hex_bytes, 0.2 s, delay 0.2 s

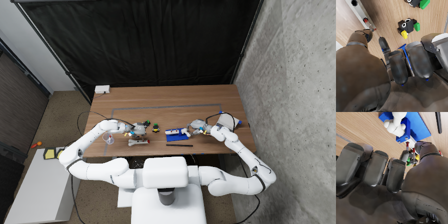R 149 1217 605, -30 95 -3, 29 6 -95, 17, tips -59 -150 230, -56 -175 231, -30 -144 134, -9 -147 131, 10 -154 123. L -229 1257 589, -15 97 21, 87 3 49, 16, tips -58 155 221, -57 179 222, -30 153 127, -9 155 123, 10 161 115. Camera 1392, -1 84 54, 100 1 0

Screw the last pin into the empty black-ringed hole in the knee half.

96D85A7F37D68C275ED39800800800800800800800800800800800800800800800800800800800800800CF8800800800800800800800800800800800800800800800
